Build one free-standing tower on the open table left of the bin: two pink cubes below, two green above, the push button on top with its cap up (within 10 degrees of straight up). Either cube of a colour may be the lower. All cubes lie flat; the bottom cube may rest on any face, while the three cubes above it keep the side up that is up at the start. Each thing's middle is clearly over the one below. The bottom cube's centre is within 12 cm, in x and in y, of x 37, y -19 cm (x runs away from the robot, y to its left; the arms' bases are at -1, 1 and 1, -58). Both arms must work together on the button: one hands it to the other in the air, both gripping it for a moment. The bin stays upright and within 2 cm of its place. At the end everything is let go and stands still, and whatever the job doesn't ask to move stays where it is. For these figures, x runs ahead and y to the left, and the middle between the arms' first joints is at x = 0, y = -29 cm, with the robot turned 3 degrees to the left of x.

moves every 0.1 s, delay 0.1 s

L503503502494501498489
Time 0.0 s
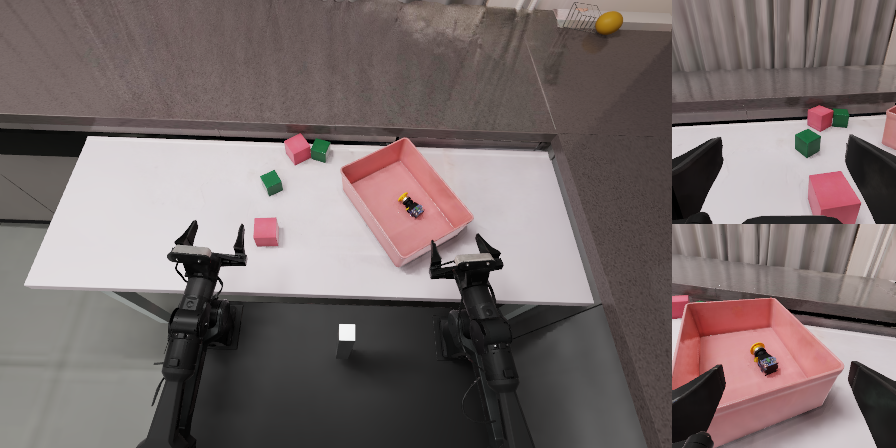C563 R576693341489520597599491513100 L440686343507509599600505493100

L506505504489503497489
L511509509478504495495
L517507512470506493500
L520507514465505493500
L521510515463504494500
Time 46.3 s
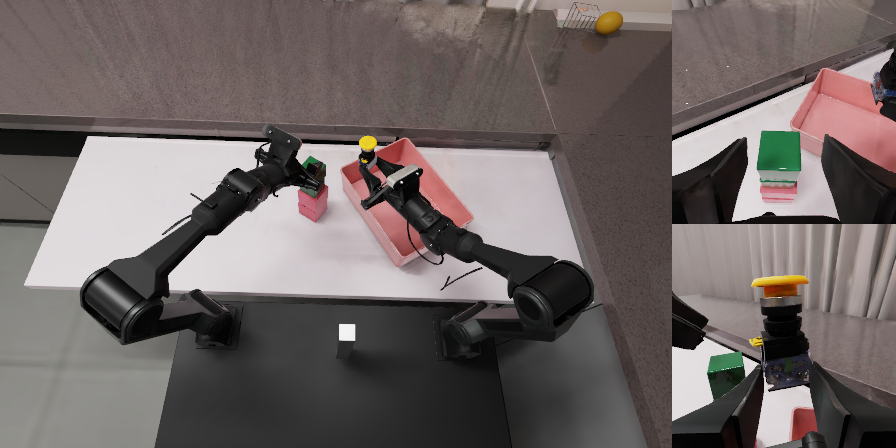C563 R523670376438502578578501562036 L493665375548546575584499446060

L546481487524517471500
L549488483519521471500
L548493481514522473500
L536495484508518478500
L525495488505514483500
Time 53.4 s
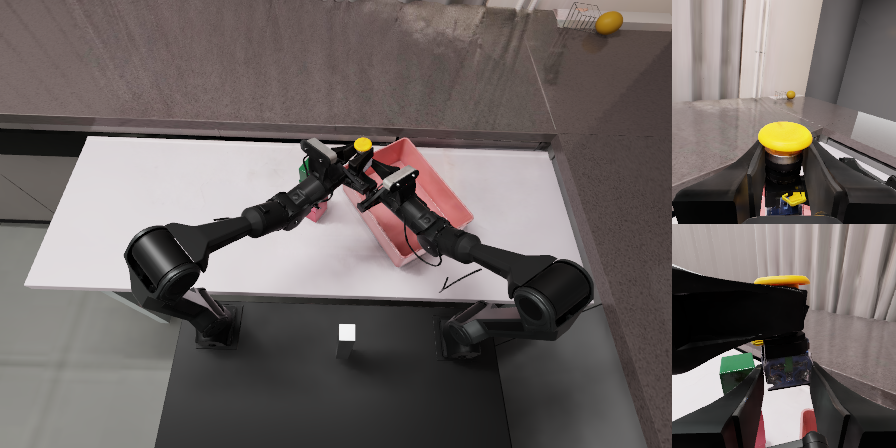C563 R521669374436501577577501564039 L522656376572497570569488429028

R500500500499499500522 L501495499
R501498501 L500497498
R501496501499500504500 L500498498
R501494501500501505500 L500498498
R501493501500501505500 L500498498
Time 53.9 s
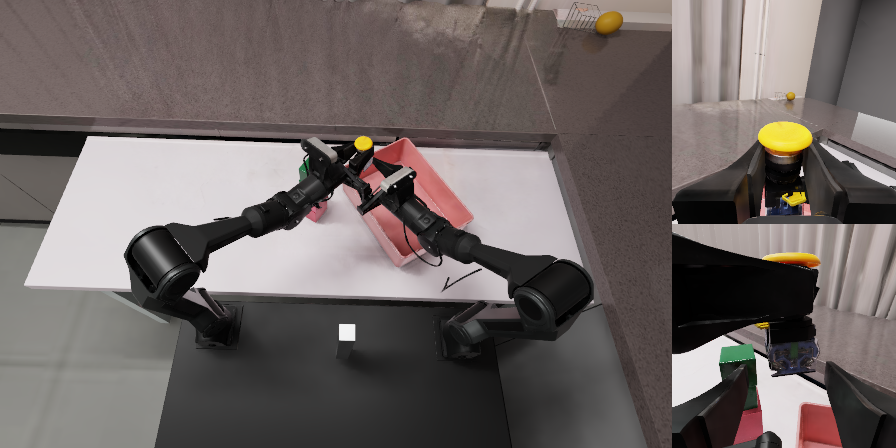C563 R520671374435504576576498565061 L523655376572496570569488428028

R506493496500500505500 L500498498
R512493490500500506500 L500498498
R524496476499501506500 L493499500501499500490
R532499465499501505500 L487500502501498501490
R530499467499501505500 L474504505502495502490
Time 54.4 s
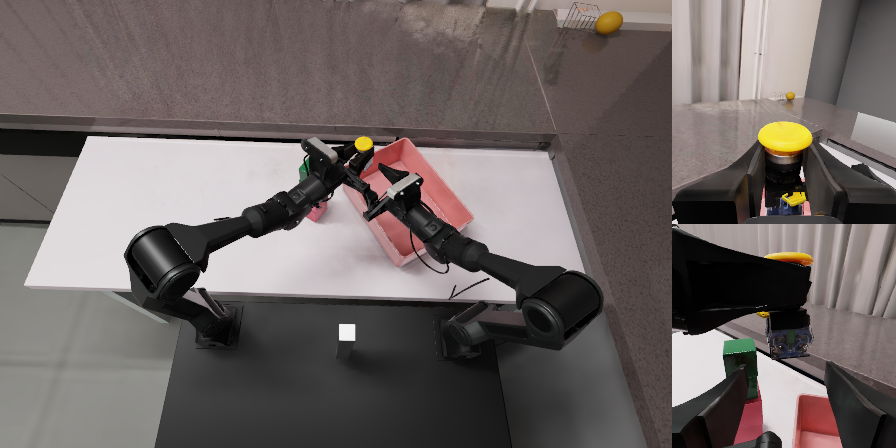C563 R527672367436504577577497564061 L522655376572497570569488429028

R524499473498500505500 L463507508503493503490
R514498486498500505500 L451510511505490505490
R506498495498500505500 L443510512507488505490
R502498500498500505500 L445508511507488504490
R502498501498501505500 L451506510506489503490
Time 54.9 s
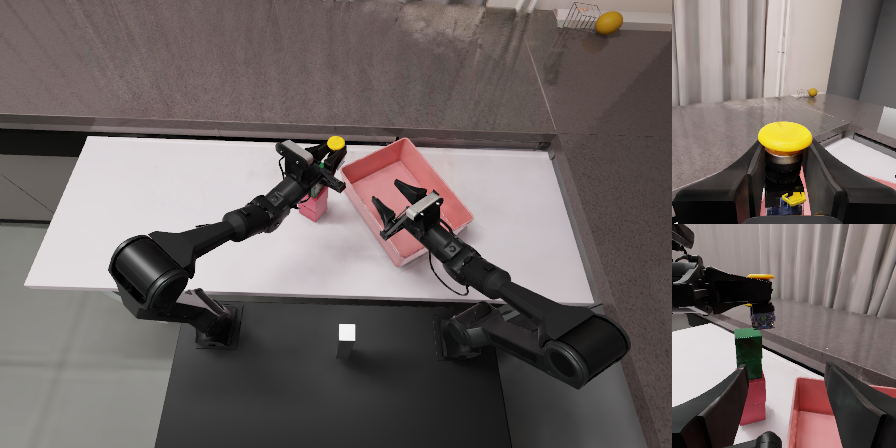C563 R532672360435504576576497565061 L503660381561498579579496439028

R501498501498501505500 L466503506505493502490
R501497502498500505500 L478501503503496502490
R501497502498500505500 L489500501502498501490
R501497502498500505500 L494500500
R500497502498500505500 L496502500
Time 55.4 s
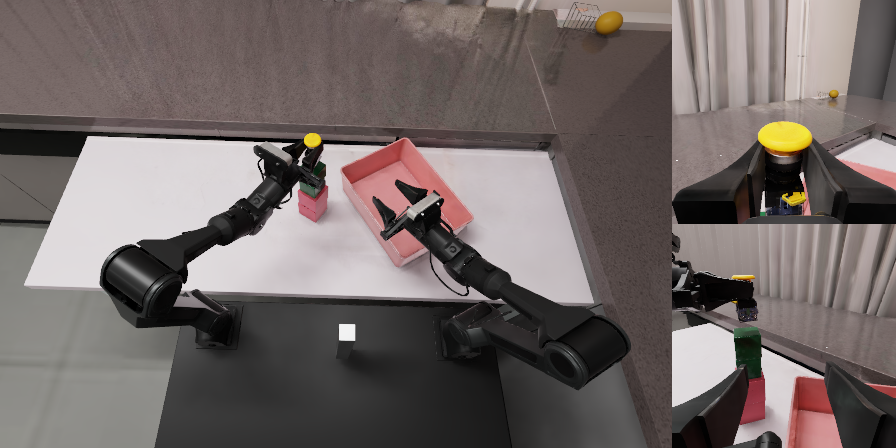C563 R532672359435504576576496565061 L495660382556496583583500444028

R501497502498501505500 L496502500
R501497502498501505500 L496502500
R501497502498501505500 L497501500
R501497502498501505500 L497501500
R501497502498501505500 L497501500
R501497502497501506500 L497501500
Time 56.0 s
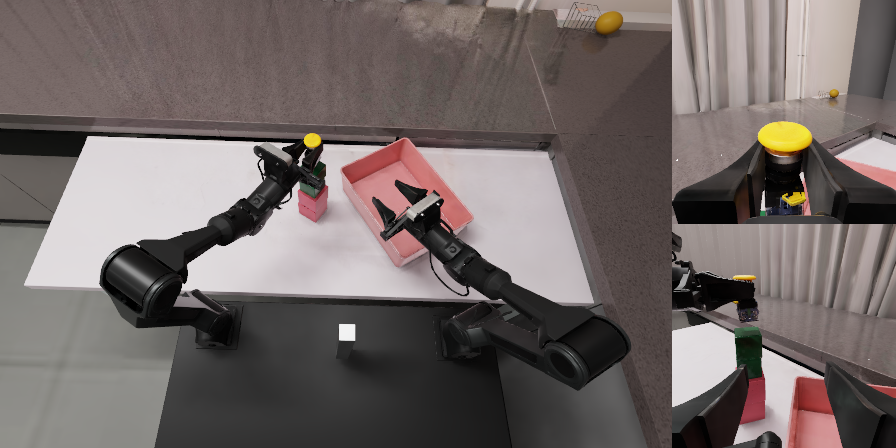C563 R533672359435504576576496565061 L495660382556496583583500444028

R500497502497500506500 L496501500
R500497502497500505500 L497501500
R501497502498501505500 L497501500
R501497503498501505500 L497501500
R501497503498501505500 L497501500
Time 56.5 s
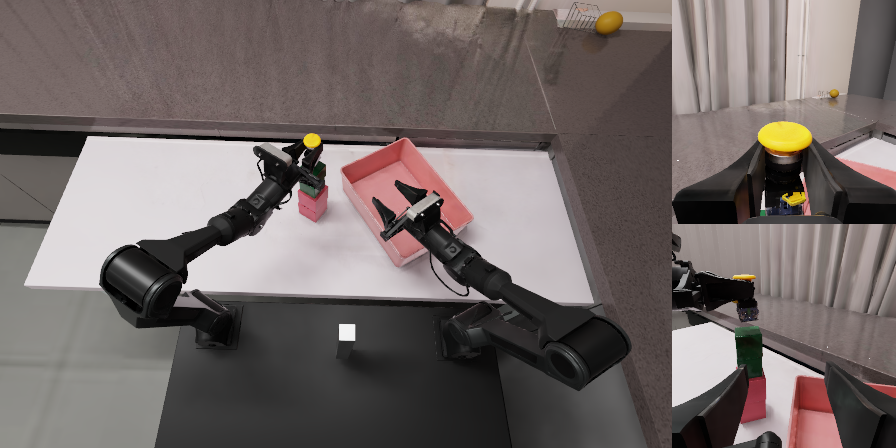C563 R533672359436504576576497565061 L495660382556496583583500444028

R500497502498500506500 L497500501
R500497503498500505500 L497500501
R501496503498501505500 L498500500
R501497502498501505500
R500497502498500505500
R500496502498500506500 L498501500
R500496502498501506500 L498501500
R501496503498501505500
R501496503498501505500
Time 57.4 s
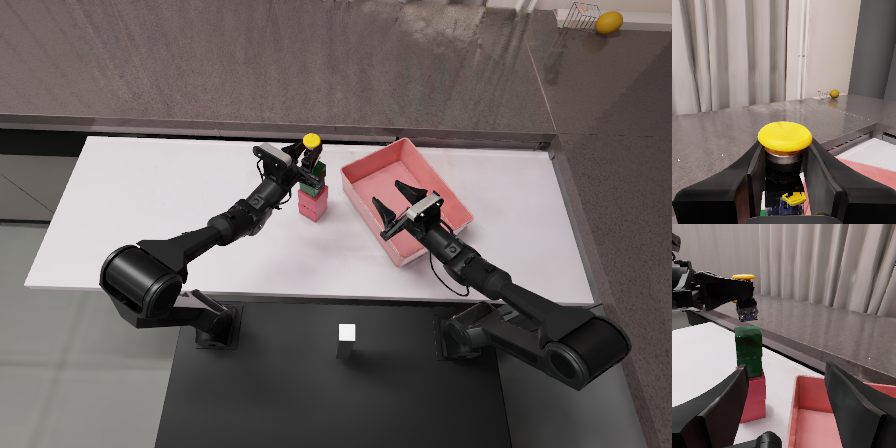C563 R533672359436504576576497565061 L494660382556496583583500444028

R501497503498500505500
R500496502498500505500
R500496502499500505500
R500496502499500506500
R500496502499500506500
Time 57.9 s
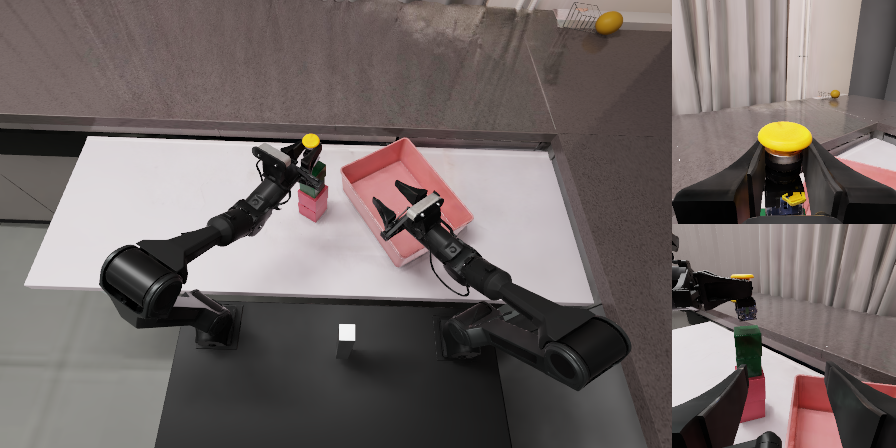C563 R533673359436504576576497565061 L494660382556495583583500444028

R500496502498500506500
R500496502498501505500
R500496503498501505500
R500496503498501505500 L501505501
R501496503498501505500 L501509502499500500490
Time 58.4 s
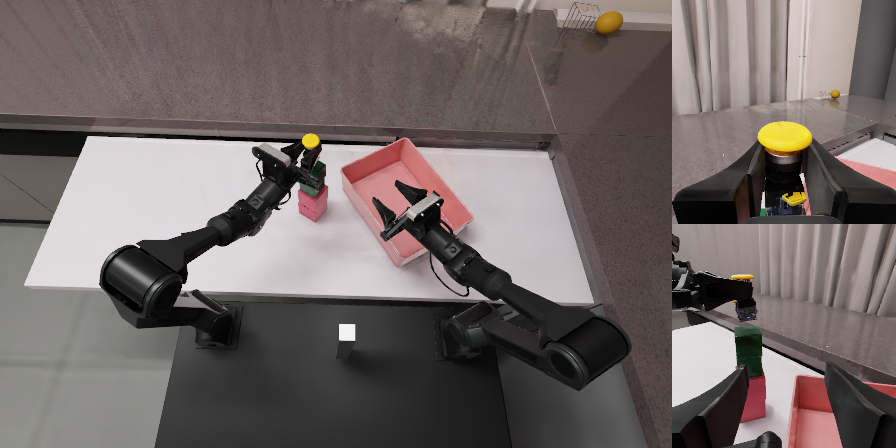C563 R533673359436504576576497565061 L494660382556495583583500444028

R500496503498500506500 L501515502
R500496503498500506500 L501521502497500501490
R500495503499500505500 L501521502
R500495502499500505500 L502518502
R500495502499501506500 L502513501
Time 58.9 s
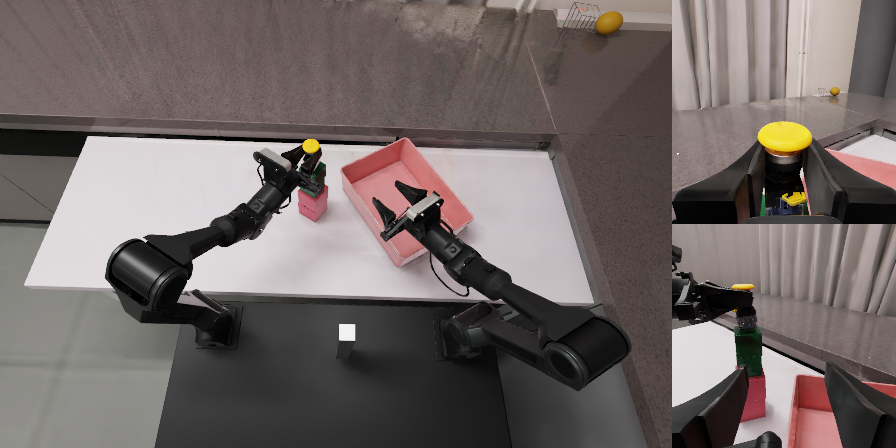C563 R533673359435505576576497565061 L494666382556496583583500444028

R500495503499501506500 L501510501
R500495503499501506500 L500509502498499501540
R500496502498500506500 L501509502498499501540
R500496502498500506500 L501509502498499502534
R500496502498500506500 L501509501498500502514
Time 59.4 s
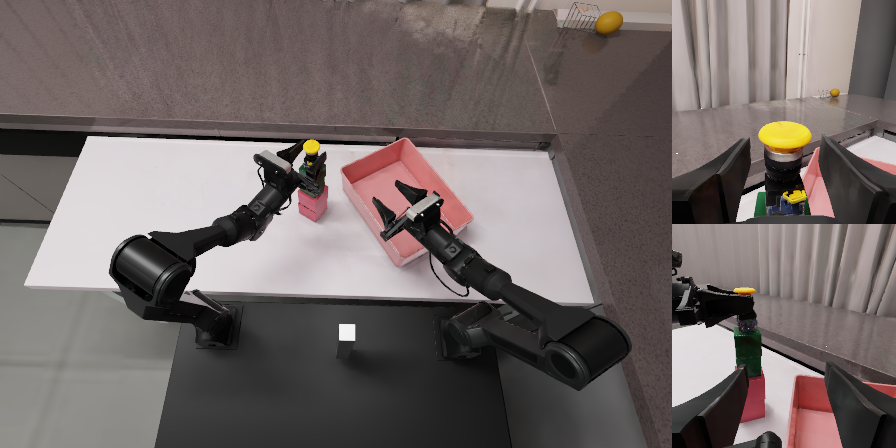C563 R533673359436504577576497564061 L494666383556495583583500444067

R500496503499500505500 L501508501
R500496503499500505500 L501508501
R500495502499500506500 L502508501
R500495502498500506500 L502508501
R500496502498500506500 L498505495
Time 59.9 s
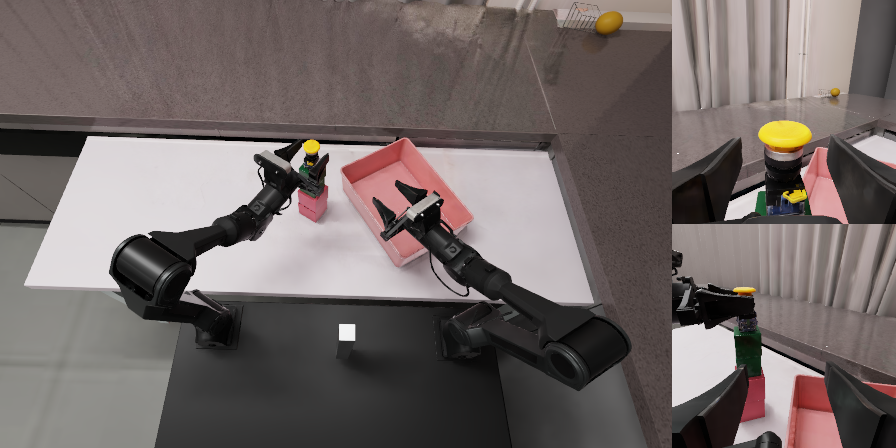C563 R533673359436504576576497564061 L494666382556495583583500444069

R500495502498500506500 L494503489497500501500
R500495503499500505500 L486489477497500501500
R500495503499500505500 L479478468497500502500
R500495503499501506500 L481476472497500502500
R500495502499501506500 L486482479497500502500
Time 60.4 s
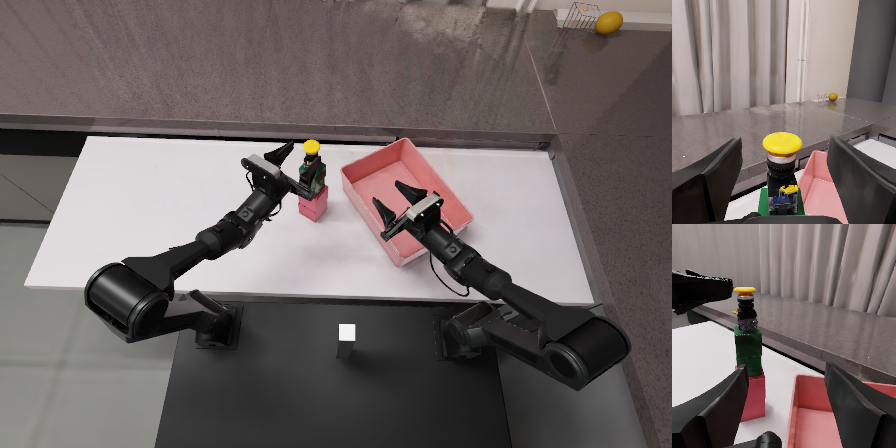C563 R533673359436505576576497565061 L489658374556493583583500444069

R500495502498500506500 L493495491496499503500
R500496502498500506500 L497504499496499503500
R500496502498500506500 L500508503496499502500
R500495502499500505500 L501507504496499502500
R500495502499500505500 L501507504496500502500
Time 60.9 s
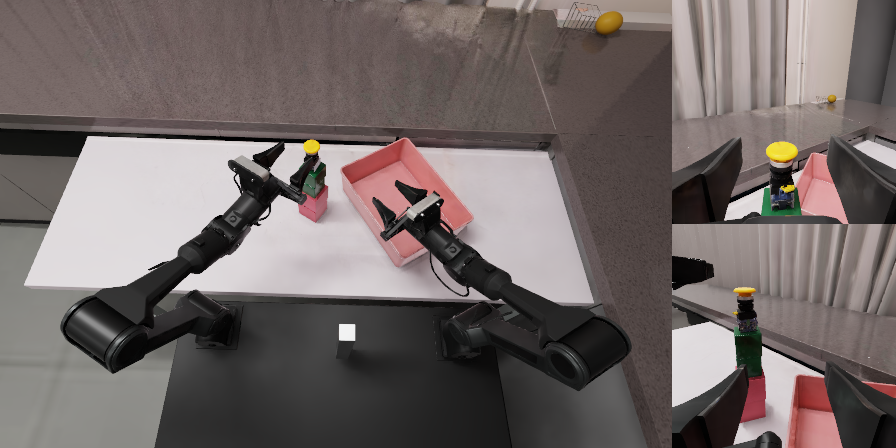C563 R533673359436504576576497564061 L486654370556493583583500444069

R500495503499500505500 L501507504497499502500
R500495503499501506500 L501506504497499501500
R500495503498501506500 L501506504497499502500
R500495502498500506500 L501506504497500501500
R500496502498500506500 L502506504497500501500
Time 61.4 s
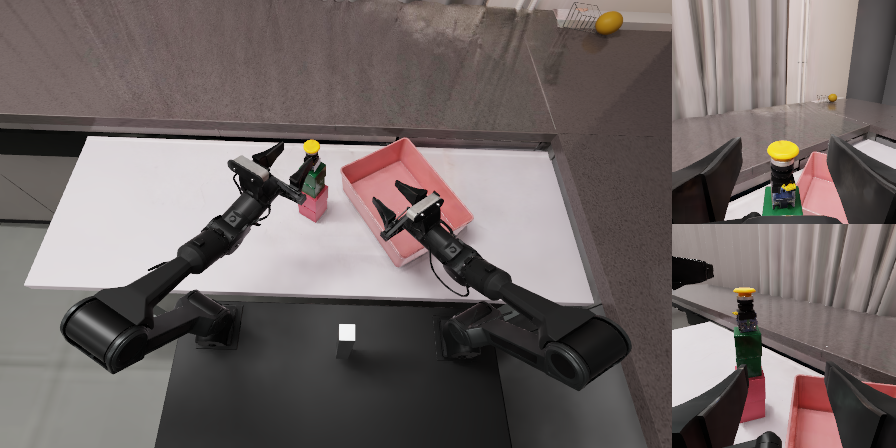C563 R533673359436504576576497564061 L485654370556494583583500444069

R500496502499500505500 L502506504497500501500
R500495503499500505500 L502506504497499502500
R500495503499500505500 L502506504497499502500
R500495503499500506500 L501506504497499502500
R500495502498501506500 L502506504497500501500
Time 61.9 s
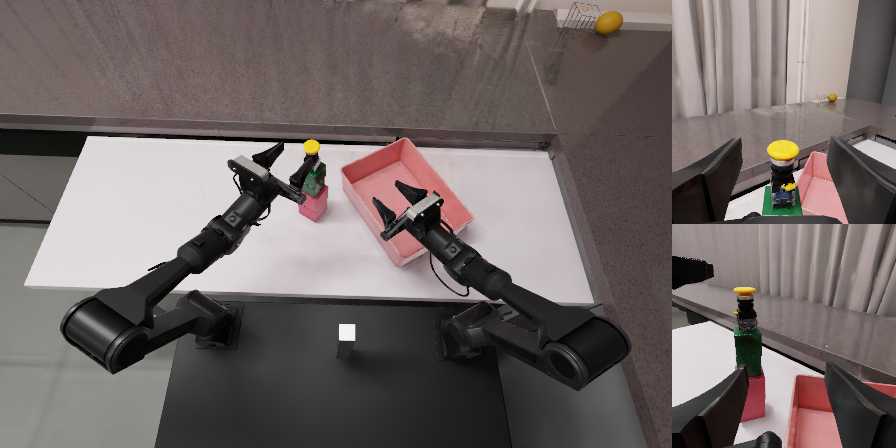C563 R533673359436505576576496565061 L485654370556494583583501444069

R500495503498501506500 L502506504497500501500
R500496503498500506500 L502506504497500501500
R500496503498500506500 L502506504
R500496503499500505500 L502506504
R500495502499500505500 L502506504
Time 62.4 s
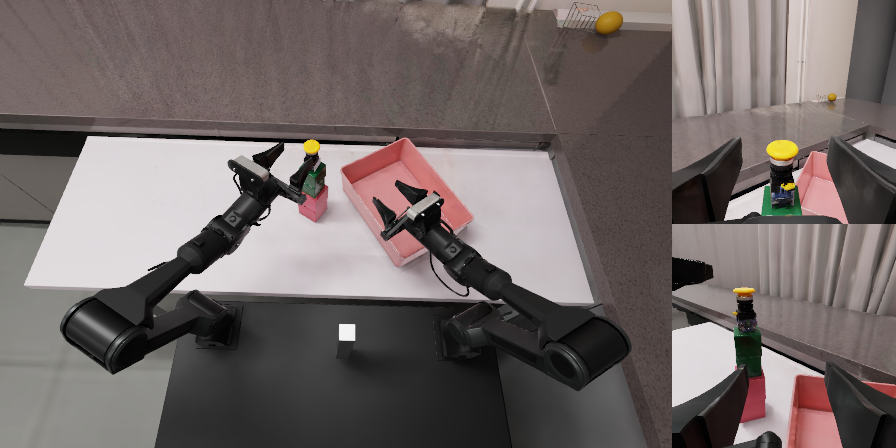C563 R533673359436504576576497565061 L485654370556494583583500444069

R500495502499501505500 L502506504
R500495503499501506500 L502506504
R500495503499500506500 L502506504
R500496503498500506500 L502506504
R500496502498500506500 L502506504
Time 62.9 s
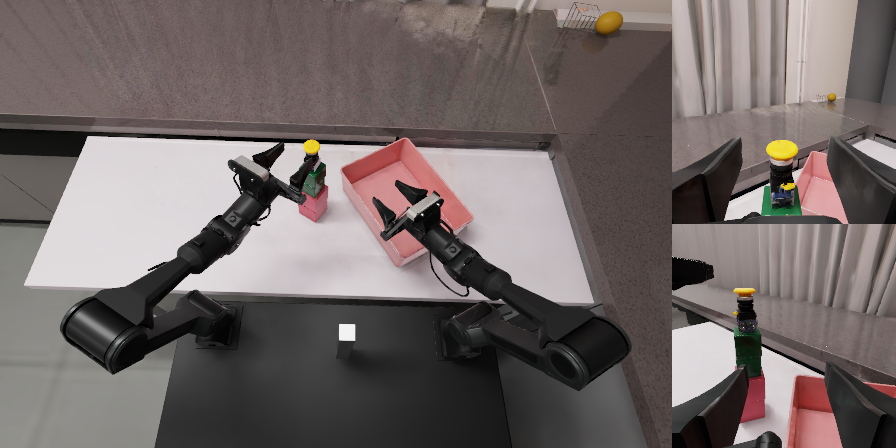C563 R533672359436504577577497564061 L485654370556494583583500444069

R500496502498500506500 L502506504
R500496502499500505500 L501505504
R500496502499500505500 L501505504
R500496502499500505500 L501506504
R500496502499500505500 L501506504
R500496502498500505500 L501506504
R500496502498500505500 L502506504
R500496502499500505500 L502506504
